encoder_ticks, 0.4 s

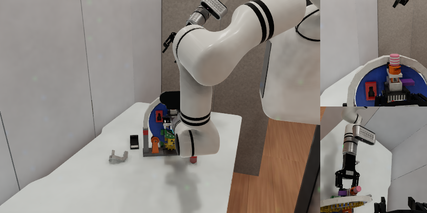R joints 67 32 23 108 -14 23 239, 373 -61 369, 34 72 -61, 77 17 62, 48. L joints -51 -86 21 -73 -78 -61 -177, 338 13 168, 40 -88 -25, -91 -41 2, 40. Camera 117 763 515, 32 -88 -37, -94 -34 0
2814,2417,2310,3282,1891,2306,4773,48,1470,1067,2292,1220,1155,1351,37,40

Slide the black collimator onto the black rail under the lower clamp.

2814,2417,2310,3282,1891,2306,4773,48,1465,1065,2289,1217,1151,1358,38,0
